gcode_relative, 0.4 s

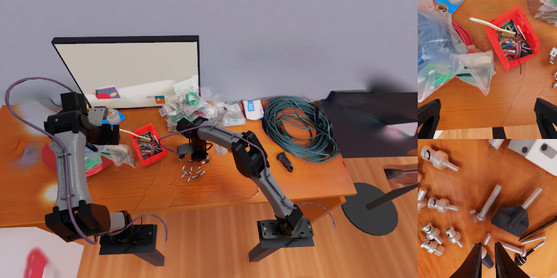R 326 29 32, -1 -1 -100, 100 1 -1, 12. L 272 359 297, 44 0 -90, 0 -100 0, 90. Camera -199 16 977, 56 -3 -83, -4 -100 1

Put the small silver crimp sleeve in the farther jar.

T1 G91 G1 X0.4 Y-0.3 Z-8.5 A0.0 B0.0 C-0.5 S11.7
